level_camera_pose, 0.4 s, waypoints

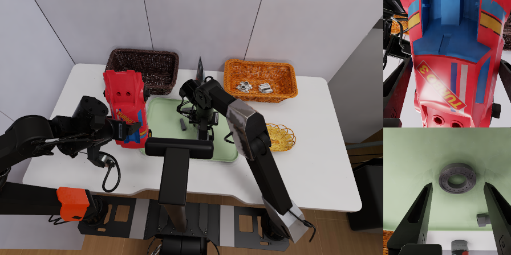R 47 768 440, 0 99 14, -100 -1 7, 53. L -189 555 331, 34 67 66, -94 18 29, 90. Camera 799, 0 87 49, 100 -1 0
R512692360500599514400499507053 L453639333534567566406518529090

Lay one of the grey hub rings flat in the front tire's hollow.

R512694361501599513400500508054 L453639333534567566406518529050
